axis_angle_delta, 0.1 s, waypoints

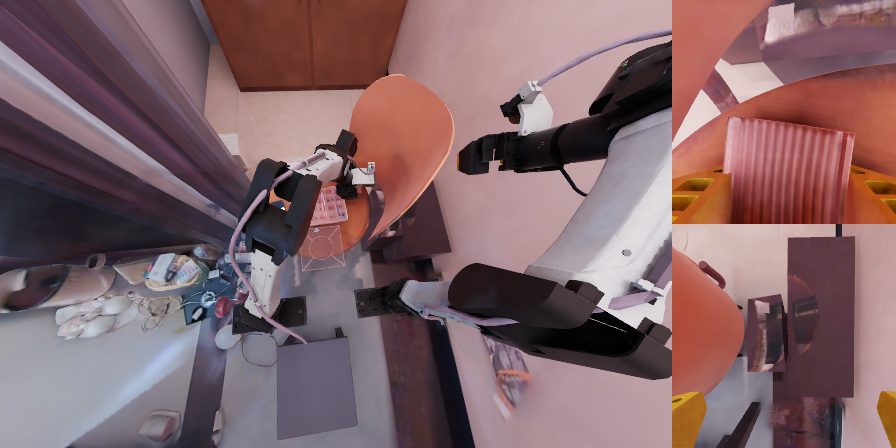R 278 -346 313, 46 1 -89, 1 -100 -1, 94. L 396 -121 17, 10 -46 -88, -99 6 -14, 49. Camera 63 15 631, 30 -9 -95, -11 -99 6

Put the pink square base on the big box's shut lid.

right position: 0.0 0.0 0.0; rotation: -0.35 -0.94 0.02 0.1; gripper: 9.4
left position: -0.3 0.6 4.2; rotation: 0.94 -0.21 0.28 0.9; gripper: 4.4
